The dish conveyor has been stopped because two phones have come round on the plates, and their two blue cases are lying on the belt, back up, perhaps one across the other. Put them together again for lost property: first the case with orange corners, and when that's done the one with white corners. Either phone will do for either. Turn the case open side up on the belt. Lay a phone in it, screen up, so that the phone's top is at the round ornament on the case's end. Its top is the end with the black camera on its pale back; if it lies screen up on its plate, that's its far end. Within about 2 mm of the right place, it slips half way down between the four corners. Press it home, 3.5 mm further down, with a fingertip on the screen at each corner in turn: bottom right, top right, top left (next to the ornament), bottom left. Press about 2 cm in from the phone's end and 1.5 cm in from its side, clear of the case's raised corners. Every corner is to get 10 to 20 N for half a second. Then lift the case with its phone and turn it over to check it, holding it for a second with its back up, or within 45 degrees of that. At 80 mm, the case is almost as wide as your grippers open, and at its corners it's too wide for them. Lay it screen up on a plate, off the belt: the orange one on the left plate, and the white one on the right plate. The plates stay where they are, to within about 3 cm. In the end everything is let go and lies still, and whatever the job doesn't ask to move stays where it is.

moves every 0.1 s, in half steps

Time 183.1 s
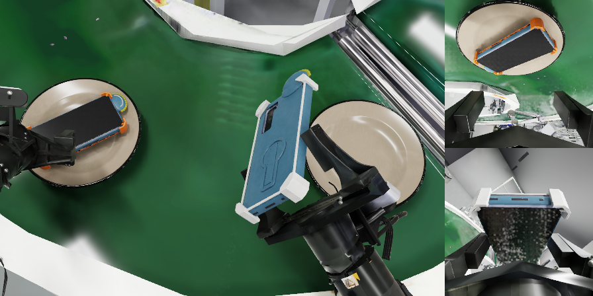C566 R521620303445468577561422511079 L436674333508574566401500511083

R591426487527522549490
R593430485527522547490
R591438485526522543490
R570446494523520533490
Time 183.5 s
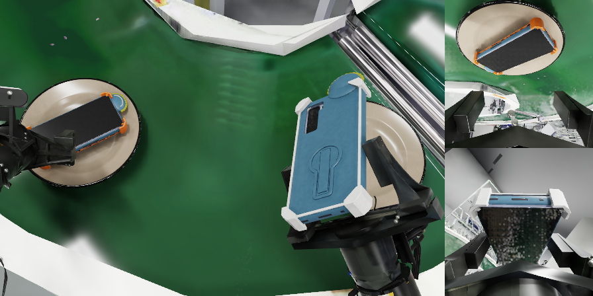C566 R533614299457454577575434503079 L436674333508574566401500511083

R560454495522518529490
R552460497520518525490
R550464497520518523490
R546466497517518522490
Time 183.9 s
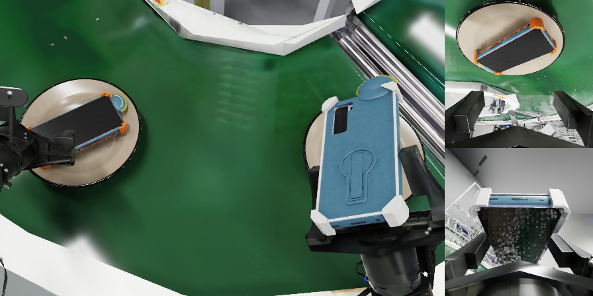C566 R539612297464448577581441498079 L436674333508574566401500511083

R538468499517516518490
R533470501516514516490
R529472502516514514490
R523474505514514512490
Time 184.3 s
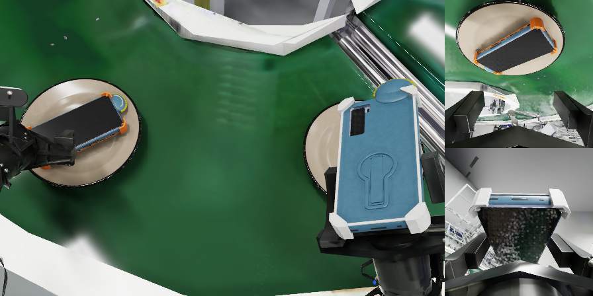C566 R543611295469444577584446495079 L436674333508574566401500511083

R523474505514514510490
R525474504514514510490
R523476503514514510490
R517478506513514508490
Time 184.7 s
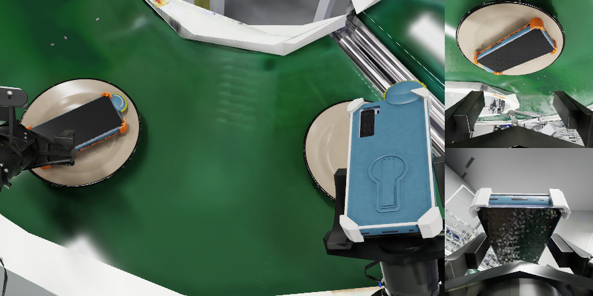C566 R545610294471442576586449493079 L436674333508574566401500511083

R513478508513514508490
R509480509513512506490
R507480509513512504490
R506482511511512505490
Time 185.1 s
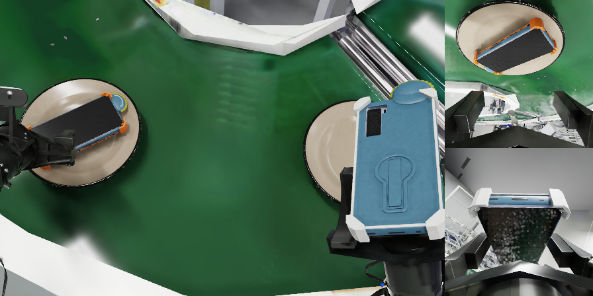C566 R547609294473441576586450492079 L436674333508574566401500511083

R503484510510510503490
R505482505508508503490
R505486503507506503490
R504490501504504501490
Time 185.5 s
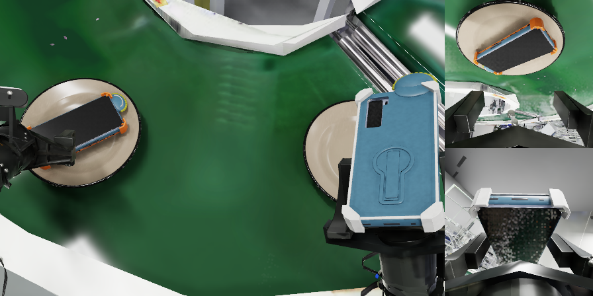C566 R546608296476439575586450488079 L436674333508574566401500511083

R506492497
R504496497
hold
hold
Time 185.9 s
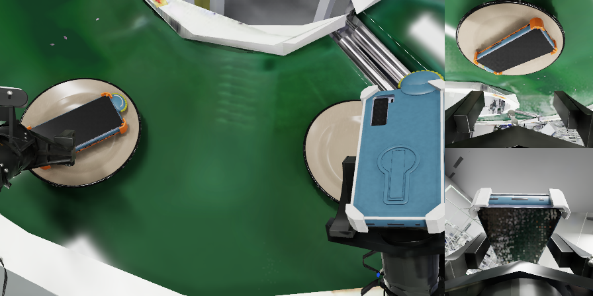C566 R547607295477437574586452485079 L436674333508574566401500511083

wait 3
R491504505497498496490
R480506513497498490490
R456514529491496477490
R435524542487496466490
R444524532487496469490
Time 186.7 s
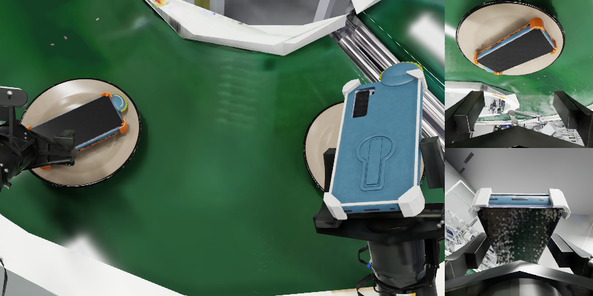C566 R541609300470444577581442489079 L436674333508574566401500511083

R444530534487496467490
R443532539487496464490
R456522531490498471490
R456528533489498469490
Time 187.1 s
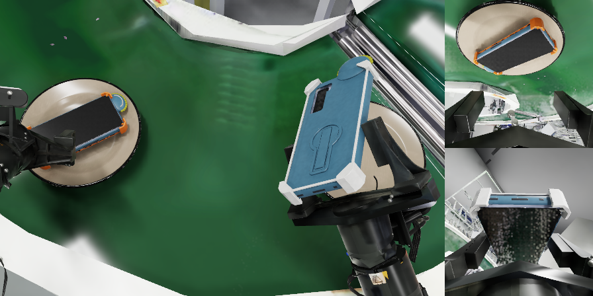C566 R532616306458458580569427497079 L436674333508574566401500511083

R457532537489498465490
R470520527492500475490
R470526529492500471490
R470530533491500467490
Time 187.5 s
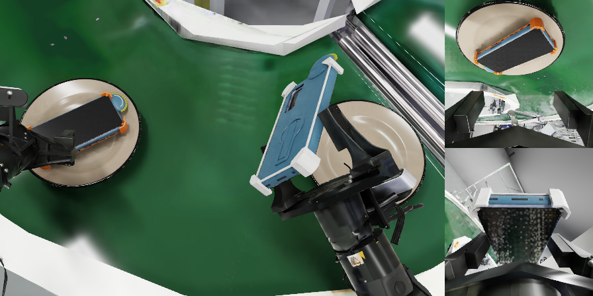C566 R524624312450474582553415506079 L436674333508574566401500511083

R481514523495500477490
R482522527494502475490
R482526531494502471490
R483534539491502465490
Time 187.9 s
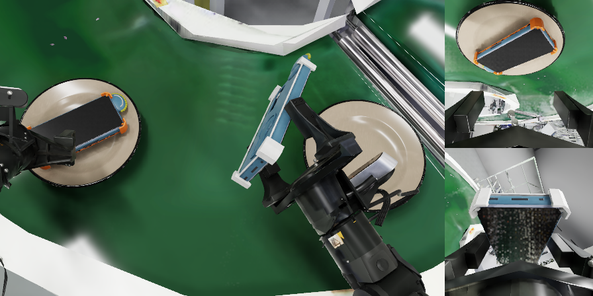C566 R519633317445492583535407514079 L436674333508574566401500511083

R488542540488502461490
R494544539488502461490
R500544538488502461490
R507540535489502463490
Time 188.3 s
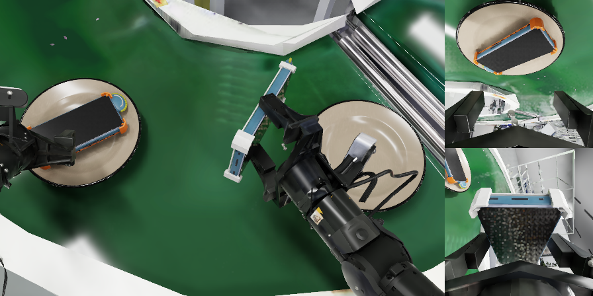C566 R517645323445514582511404524079 L436674333508574566401500511083

R511538535489502463490
R519538534489504463490
R523538533489504463490
R531538530489504463490
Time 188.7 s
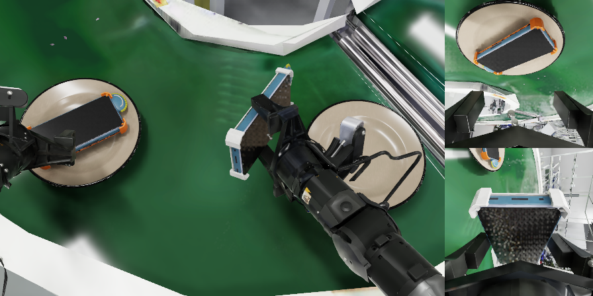C566 R519660330453540578483409537079 L436674333508574566401500511083

R536536527489504463490
R542534526486504462490
R548534523486506462490
R553532521484506462490
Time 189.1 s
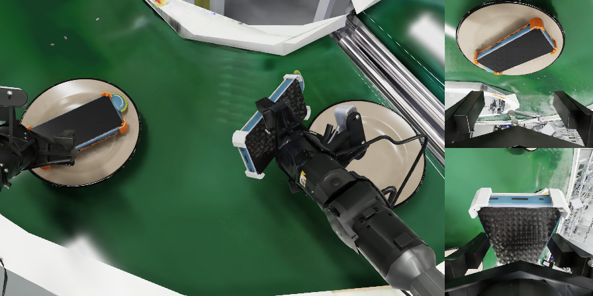C566 R525671334464557573464419546079 L436674333508574566401500511083

R559532518484506462490
R567530515482508462490
R572528512480508460490
R578526507480508460490
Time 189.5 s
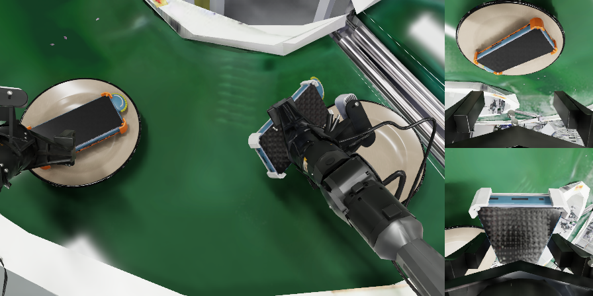C566 R535682339483574565445439557079 L436674333508574566401500511083

R583524504480508460490
R589520499478510459490
R592516495476512459490
R567500490484510472490
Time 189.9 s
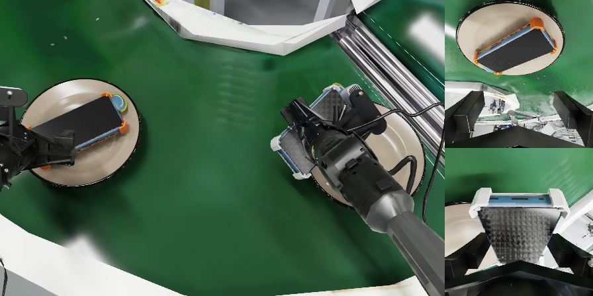C566 R547690341502584554435460565079 L436674333508574566401500511083

R573496485484510470490
R580496482481512466490
R570490482484512472490
R572496478484512474490
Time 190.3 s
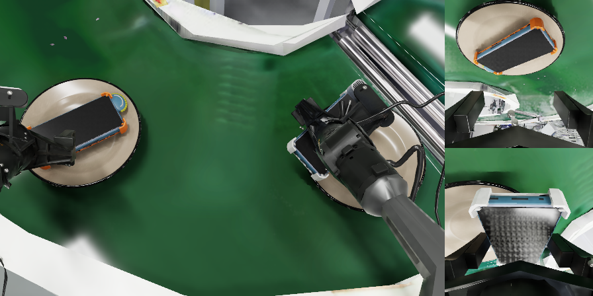C566 R554693341515587548432474569079 L436674333508574566401500511083

R569498474484512474490
R569498474484512474490
R565494472486514476490
R553484472491512483490
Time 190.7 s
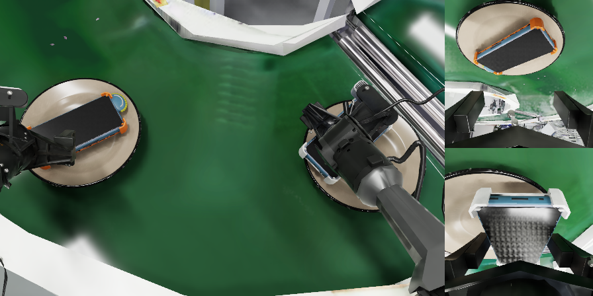C566 R561698341525588541431487571079 L436674333508574566401500511083

R547480473492512485490
R546480471492512485490
R548482471491512483490
R548482469491512483490
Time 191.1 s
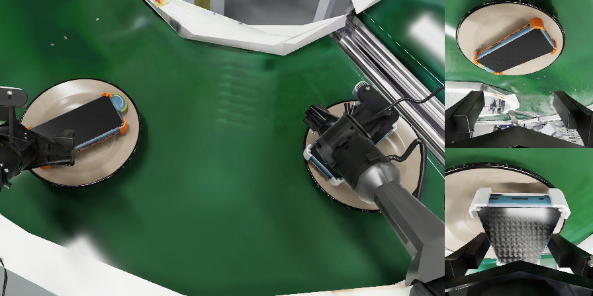C566 R563700341529588538431491572079 L436674333508574566401500511083

R548480469492514485490
R548478469492514485490
R544474469494514485490
R542472470494514487490
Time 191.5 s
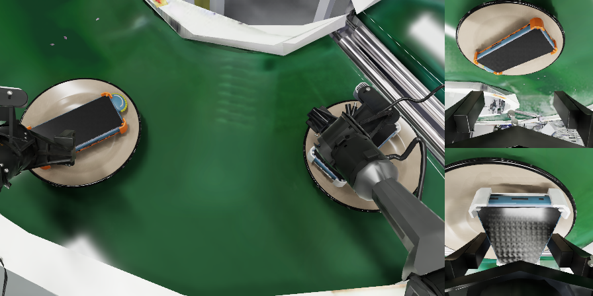C566 R565701341532588536431495572079 L436674333508574566401500511083

R540468468494514489490
R536468469496512488490
R536466469497512490490
R534466469497512490490
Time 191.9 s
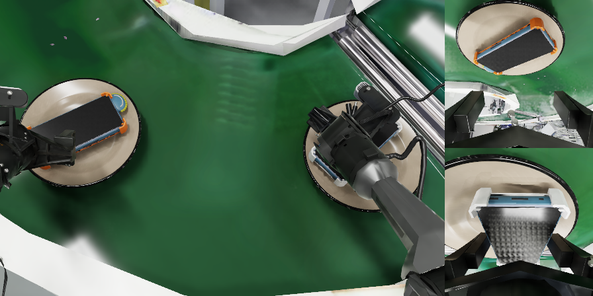C566 R566702342532588536431496572079 L436674333508574566401500511083

R534468467497512490490
R534468467497512490490
R530470469497512492490
R525478474495510493490
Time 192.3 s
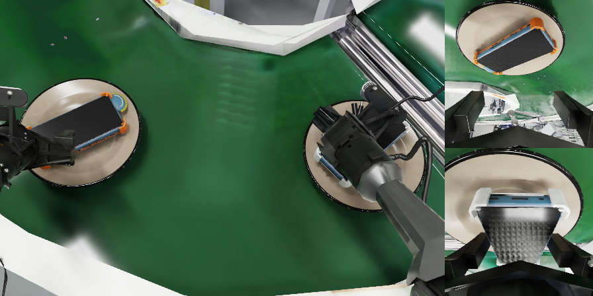C566 R568699340535587535433497574079 L436674333508574566401500511083

R518492481495506495490
R510500488495504497490
R503502495
hold
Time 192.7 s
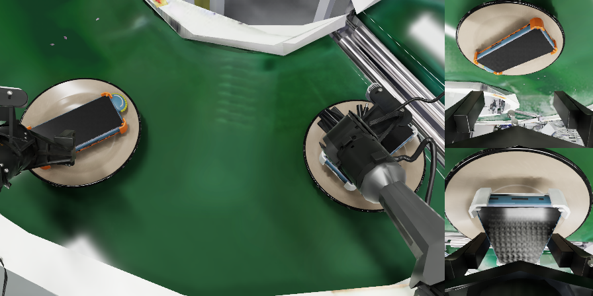C566 R570697338538587533435499576079 L436674333508574566401500511083

hold
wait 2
R500508500
R500516500
R500530500498500498490
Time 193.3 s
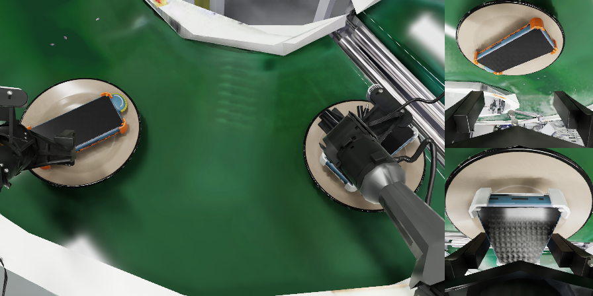C566 R570698337538587532436500577079 L436674333508574566401500511083

R500542500
R498548502
R496550503
R496538503
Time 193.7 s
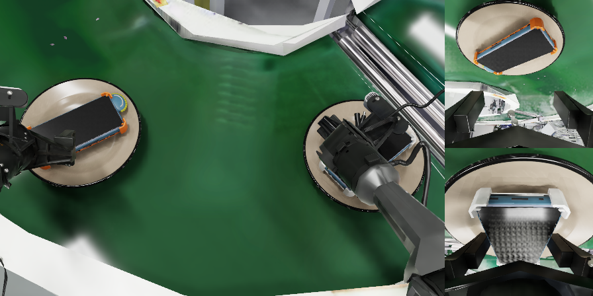C566 R571704337539587531436501577079 L436674333508574566401500511083

R496526501
R494512503
R494504503500498502490
R494504503500498502514
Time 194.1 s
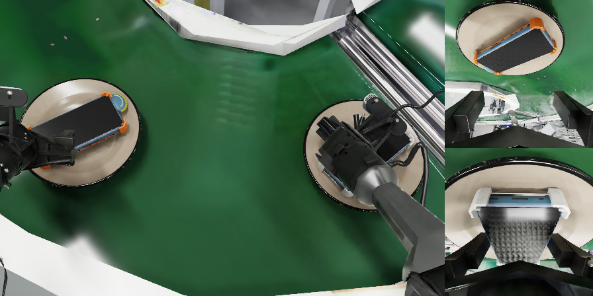C566 R571705337539586532436500577079 L436674333508574566401500511083

R494506503500498502506
R494506503
R494506501
R494506501
R494506501
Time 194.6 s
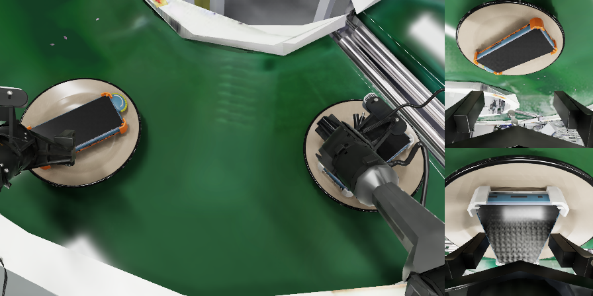C566 R571704338539586533436500577083 L436674333508574566401500511083

R496506499
R496506499
R498496498
R498486498
R497472496
R500458498
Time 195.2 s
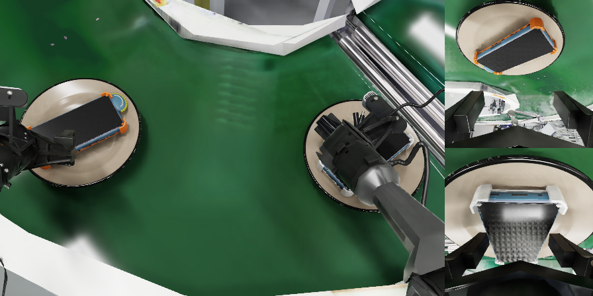C566 R570703338538586533435499576083 L436674333508574566401500511083

R514446482498492502500
R525440466497486505500
R543432435495478509500
R552430412493470509500
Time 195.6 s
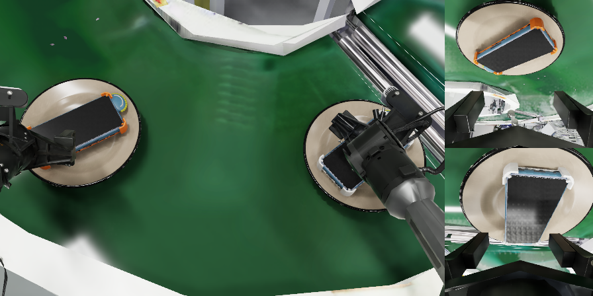C566 R575691332532588536429497570083 L436674333508574566401500511083

R550430396497462508500
R541432393503456508500
R525446405509456505500
R511460424513458504500
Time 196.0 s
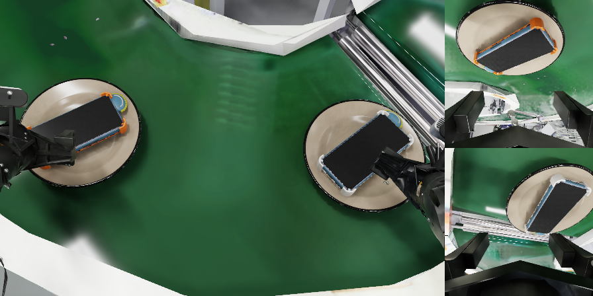C566 R583677313520588544416493553083 L436674333508574566401500511083

R502472443514464502500
R497478448518466499500
R493478449524464497500
R491486467520472497500
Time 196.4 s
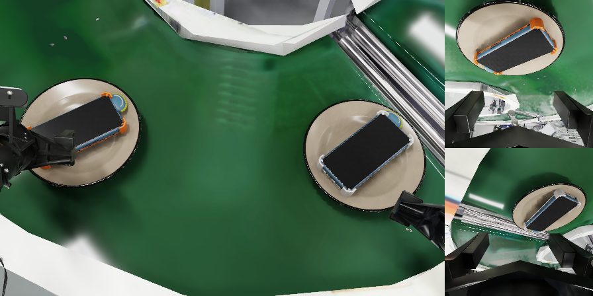C566 R585672301514584553408491538083 L436674333508574566401500511083

R486488476521474495500
R485490482521476495500
R486490484523476495500
R488494502516484500500
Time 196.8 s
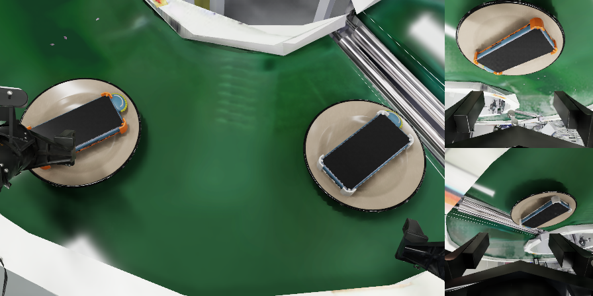C566 R584670291511576564403495523083 L436674333508574566401500511083

R487494508516486498500
R487492510518488497500
R487496510518488497500
R488494514516490500500
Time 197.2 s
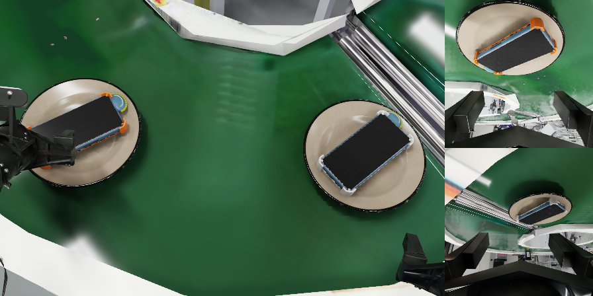C566 R584669288510572569401499516083 L436674333508574566401500511083

R488492516516490502500
R491492522513494504500
R491492522512494502500
R489492520514494502500
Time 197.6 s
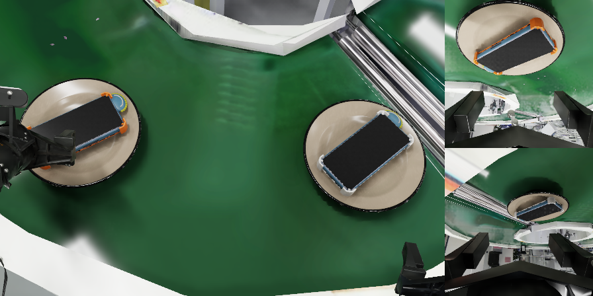C566 R583668285510567573401503511083 L436674333508574566401500511083

R491492520514494502500
R492492525513496504500
R494490531509498507500
R495492533507500509500
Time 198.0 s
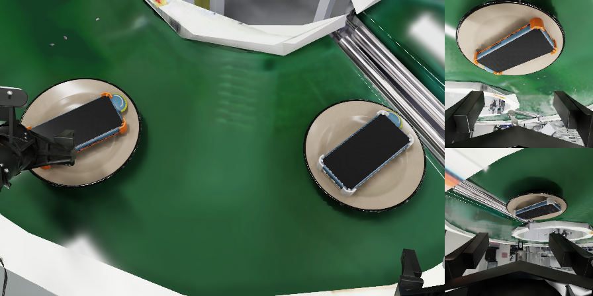C566 R582668284510565575400505508083 L436674333508574566401500511083

R495492535507500509500
R495492535508502511500
R495492535508502511500
R496494529505500509500
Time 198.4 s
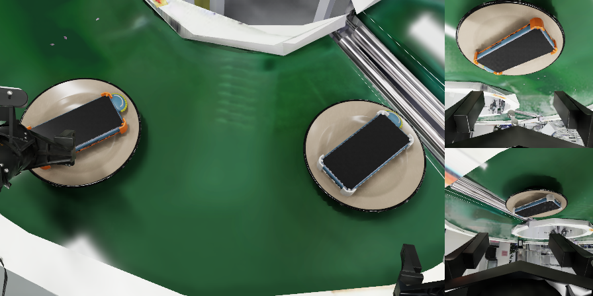C566 R582668285509564576400504508083 L436674333508574566401500511083

R497496521503500508500
R500496512
R501498506
R503496504
